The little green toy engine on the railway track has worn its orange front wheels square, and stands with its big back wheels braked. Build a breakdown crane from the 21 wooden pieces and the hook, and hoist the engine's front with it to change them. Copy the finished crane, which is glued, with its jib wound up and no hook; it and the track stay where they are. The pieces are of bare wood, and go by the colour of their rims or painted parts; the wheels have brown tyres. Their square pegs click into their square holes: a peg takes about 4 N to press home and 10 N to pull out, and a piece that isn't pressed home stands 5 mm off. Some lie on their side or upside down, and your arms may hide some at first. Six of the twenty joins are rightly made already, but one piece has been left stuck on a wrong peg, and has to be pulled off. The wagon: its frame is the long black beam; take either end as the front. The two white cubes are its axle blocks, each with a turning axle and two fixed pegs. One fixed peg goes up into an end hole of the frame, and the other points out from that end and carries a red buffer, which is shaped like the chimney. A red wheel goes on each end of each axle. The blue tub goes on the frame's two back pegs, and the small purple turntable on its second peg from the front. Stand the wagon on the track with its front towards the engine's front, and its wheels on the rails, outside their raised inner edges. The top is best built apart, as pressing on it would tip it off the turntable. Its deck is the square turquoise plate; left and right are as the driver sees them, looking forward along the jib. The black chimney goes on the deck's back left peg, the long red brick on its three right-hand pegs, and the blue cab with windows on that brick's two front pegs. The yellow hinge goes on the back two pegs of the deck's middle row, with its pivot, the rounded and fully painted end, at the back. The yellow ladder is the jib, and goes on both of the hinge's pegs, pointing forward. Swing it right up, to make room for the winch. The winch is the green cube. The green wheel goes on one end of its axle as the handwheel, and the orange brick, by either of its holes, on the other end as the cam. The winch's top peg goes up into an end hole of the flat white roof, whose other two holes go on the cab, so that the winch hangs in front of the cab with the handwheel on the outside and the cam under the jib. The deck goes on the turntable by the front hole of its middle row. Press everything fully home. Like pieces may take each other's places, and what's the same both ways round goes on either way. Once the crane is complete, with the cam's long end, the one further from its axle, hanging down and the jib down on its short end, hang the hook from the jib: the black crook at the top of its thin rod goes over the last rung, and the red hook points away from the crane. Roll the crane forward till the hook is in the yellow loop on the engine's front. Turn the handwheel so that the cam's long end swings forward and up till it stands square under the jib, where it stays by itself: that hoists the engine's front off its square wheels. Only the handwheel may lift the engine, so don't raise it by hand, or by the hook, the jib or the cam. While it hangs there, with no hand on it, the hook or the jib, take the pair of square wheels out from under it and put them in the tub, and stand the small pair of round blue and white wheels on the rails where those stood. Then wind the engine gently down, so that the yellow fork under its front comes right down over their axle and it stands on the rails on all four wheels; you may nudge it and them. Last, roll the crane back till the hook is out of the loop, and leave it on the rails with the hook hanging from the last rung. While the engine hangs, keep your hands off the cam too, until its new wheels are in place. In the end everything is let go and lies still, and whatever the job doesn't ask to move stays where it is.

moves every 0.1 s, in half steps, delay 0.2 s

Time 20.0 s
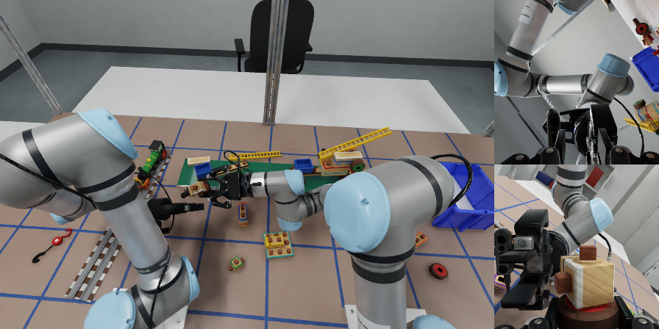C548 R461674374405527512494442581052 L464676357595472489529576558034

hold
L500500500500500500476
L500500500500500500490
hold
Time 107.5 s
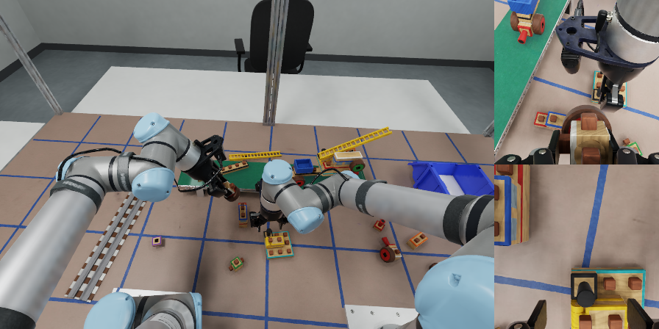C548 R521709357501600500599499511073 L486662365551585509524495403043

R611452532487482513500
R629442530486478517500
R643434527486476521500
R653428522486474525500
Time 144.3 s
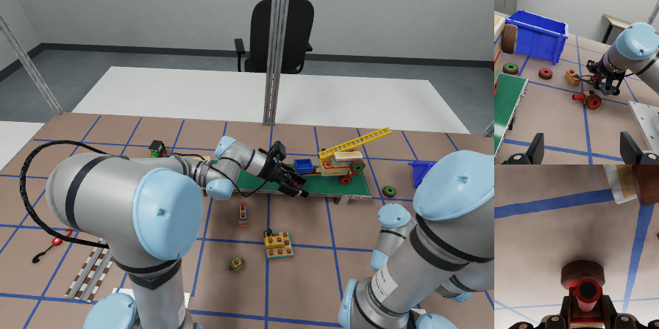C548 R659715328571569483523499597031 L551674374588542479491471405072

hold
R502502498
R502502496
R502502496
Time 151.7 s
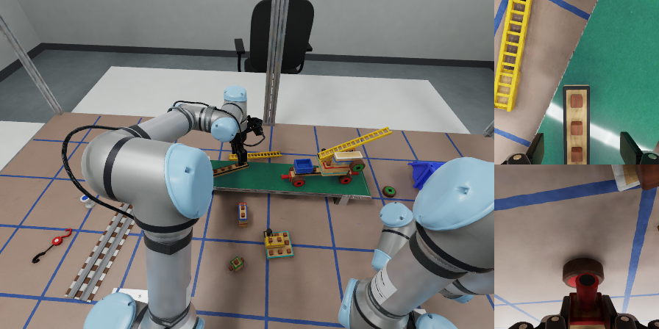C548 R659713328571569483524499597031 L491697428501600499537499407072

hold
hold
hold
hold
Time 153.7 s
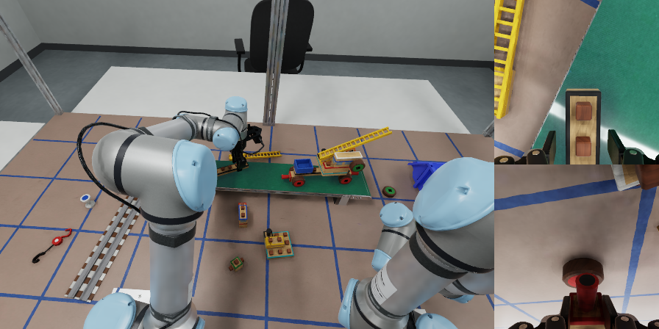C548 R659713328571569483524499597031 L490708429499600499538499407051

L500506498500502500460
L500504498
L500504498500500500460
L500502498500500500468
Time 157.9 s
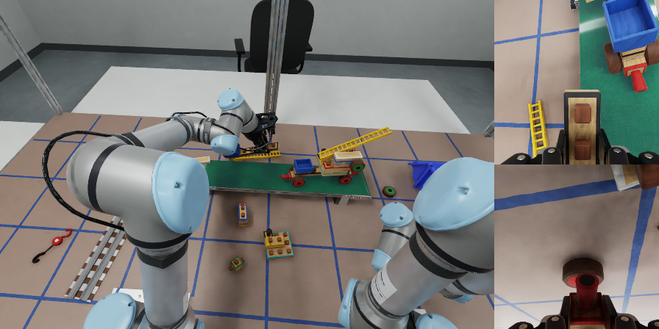C548 R659713328571569483524499597031 L521681430544587521493527404032

hold
hold
hold
L516494505506508495490
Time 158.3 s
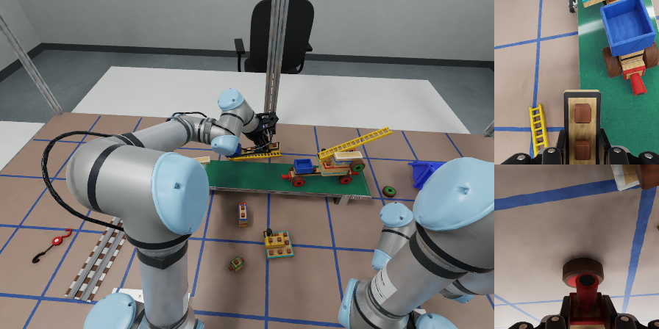C548 R659713328571569483524499597031 L522681429545587521492528404032

L555472513523524484490
L608442520543548470490
L656410520566572456490
L681386508584588448490
L678376494590590450490
L643394483578574457490
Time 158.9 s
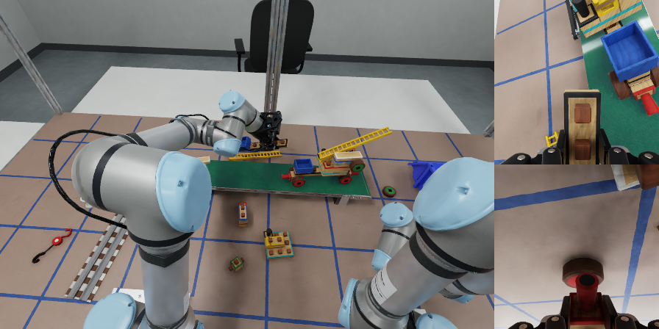C548 R659713328571569483524499597031 L533675431558578525480543412032

L597424481556552471490
L557454487535530483490
L530476493519516490490
L514490499510508495490
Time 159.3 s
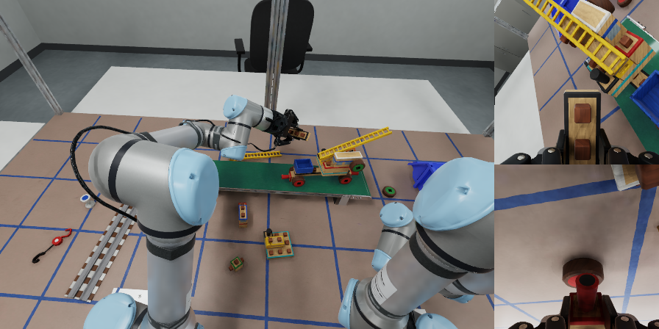C548 R659713328571569483524499597031 L551662430578557525467573440032

L506496501
hold
hold
R500500504
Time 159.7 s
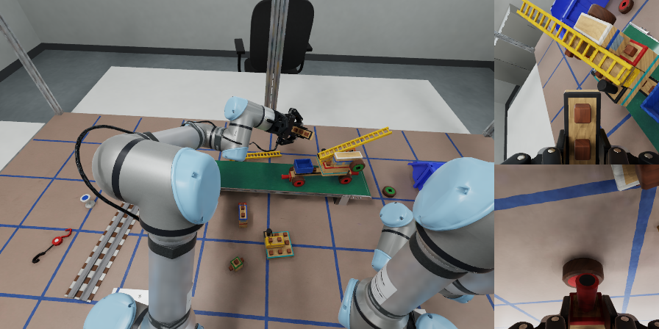C548 R659713328571569483524499597031 L554660429581553524466577446032

R501500514498496502490
R501498532497492506490
R503496554493486511490
R503492576491482515490
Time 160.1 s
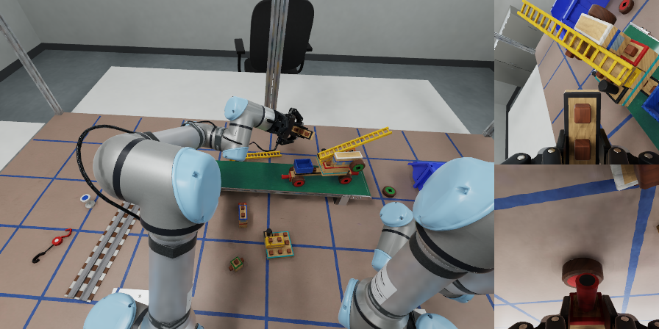C548 R659713328571569483523499597031 L554660429582552524466578447032

R503484598488476519490
R499474617486470523490
R494462631484466528490
R487448640483462530490
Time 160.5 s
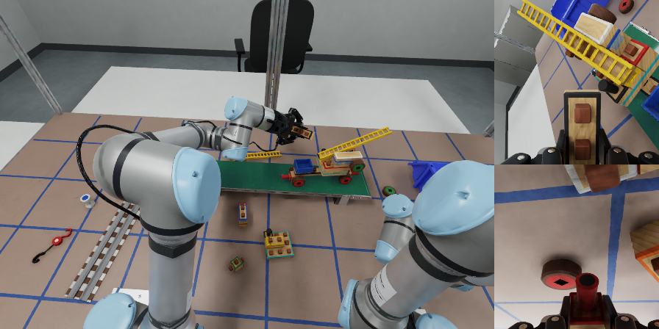C548 R659712336568572486516504599031 L554660430582553524466577447032

R479432646481458532490
R469414647479454534490
R457394644479450536490
R444376638479448538490
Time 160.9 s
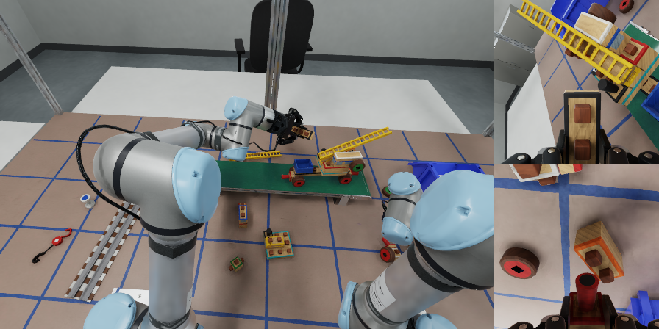C548 R658707353560579490500513599031 L554660430582553524466577446032

R431358625479448538490
R420342610480446540490
R408328593481446538490
R400318573481446538490
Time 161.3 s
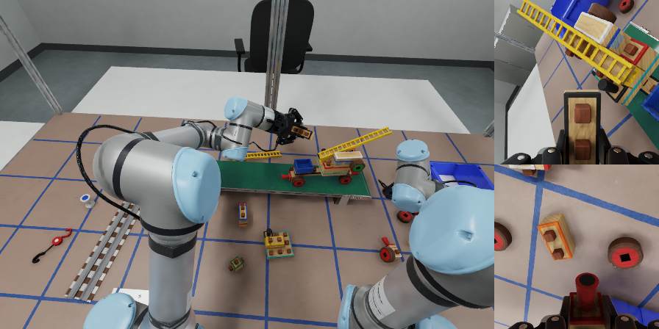C548 R653694369549587494477520595031 L554660430582553524466577446032

R392312554483448538490
R386310532485448535490
R385312514487452535490
R383316497489454533490
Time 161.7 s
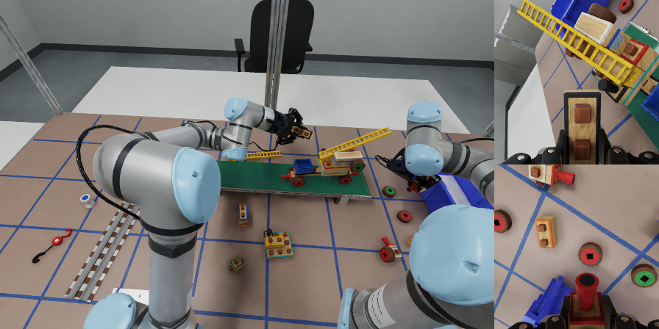C548 R642673379536593496454522586031 L554660430582553524466577446032

R388326482491458529490
R395340473492462527490
R405358466492466523490
R417380465494470521490
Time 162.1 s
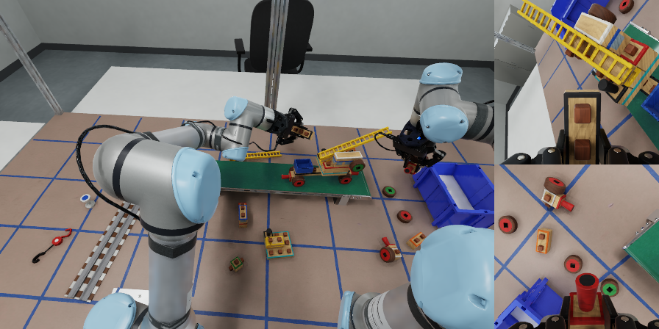C548 R628652380523597497436518574031 L554660430582553524466577447032

R433404468495476516490
R449430474497482512490
R468454483499490508490
R481472490500494504490
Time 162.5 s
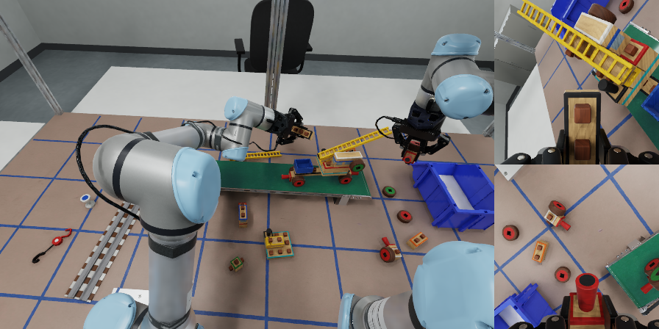C548 R618637376515599496425514565031 L554660430582553524466577447032

R489486495
R494492499
R496496498
R498496500
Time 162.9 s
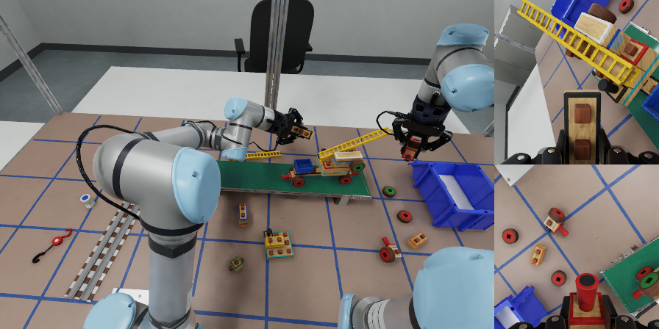C548 R615633375513599496423512562031 L554660430582553524466577447032

hold
hold
R494502505498496502490
R484512520497488508490
R466524543495476516490
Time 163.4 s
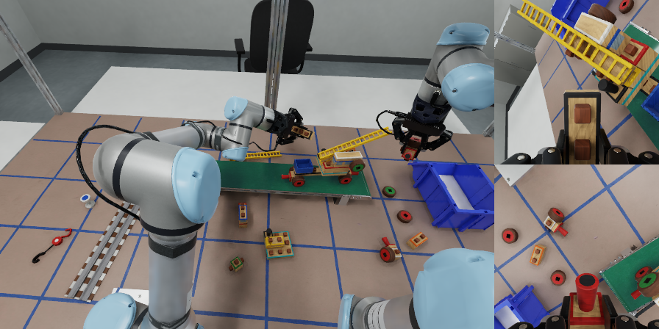C548 R615632375513599497423512562031 L554660430582553524466577447032

R446542569493462529490
R422556595493446539490
R402568617494434549490
R384578633497424558490
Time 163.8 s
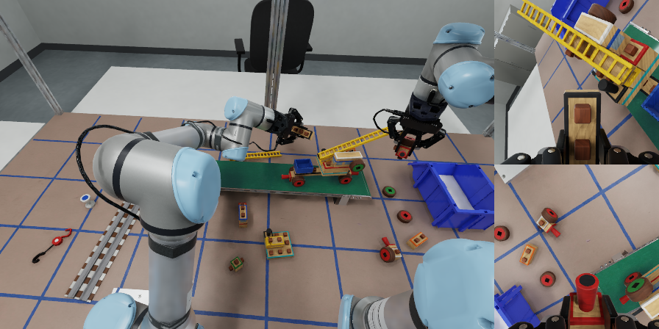C548 R611634379507600496417508555031 L554660430582553524466577447032

R370586642500418564490
R361590647504416568490
R359590645508418570490
R360588639512424567490
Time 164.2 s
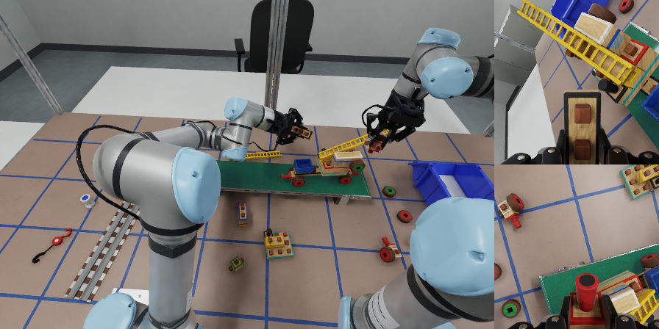C548 R598643394486599493405488528031 L554660430582553524466577447032

R369582626516432563490
R384574611515442557490
R404562591514452547490
R430548567511466535490
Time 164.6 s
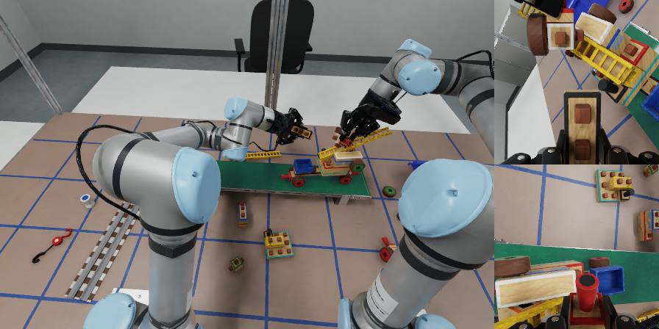C548 R582653411462592489408461495031 L554660430582553524466577447032

R454532544508478523490
R474520524505488514490
R487512513503494508490
R495508507
